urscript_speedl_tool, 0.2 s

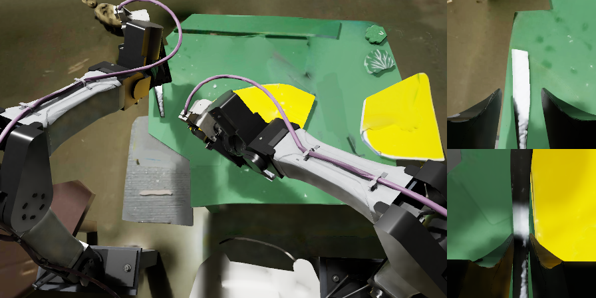R -14 707 204, -43 86 27, 50 -2 86, 16. L -203 687 403, -14 70 70, 98 1 19, 44. Camera 739, -4 96 28, 100 4 0

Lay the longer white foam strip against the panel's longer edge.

speedl(in_tool([0.001, -0.014, 0.009, 0.01, 0.04, -0.10]), a=5) # right
rq_move(225) # right
speedl(in_tool([0.000, 0.000, 0.000, 0.00, 0.00, 0.00]), a=5) # left
rq_move(125) # left
